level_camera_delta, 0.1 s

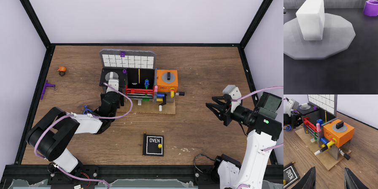R 269 712 392, -66 37 65, 70 -1 71, 33. L -120 864 550, 6 33 94, 100 -1 -6, 12. Camera 979, 1 86 51, 100 -1 0

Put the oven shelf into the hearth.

R500500500500500500501 L495507495498499502488
